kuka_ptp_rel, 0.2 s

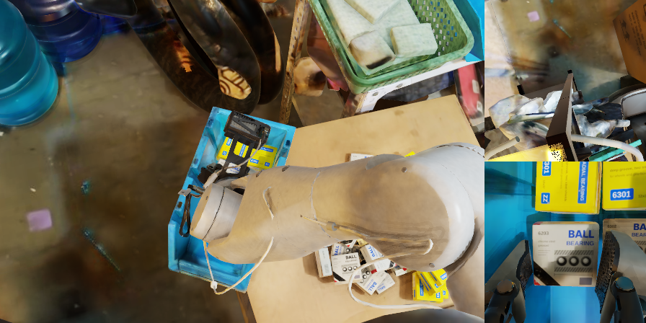R joints 15 -100 -60 -75 131 20 -38, 515 -38 68, 57 -10 -82, -53 -80 -27, 51. L joints 117 15 -147 -106 -14 11 -72, 461 341 474, 54 -14 -83, -29 -96 -3, 121. Camera 186 27 1016, 34 -9 -94, -26 -96 0

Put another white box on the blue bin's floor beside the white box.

R: PTP_REL {A1 -1.67, A2 -0.41, A3 -0.53, A4 1.94, A5 -0.59, A6 -0.11, A7 0.48}
R: GRIP(9.4)
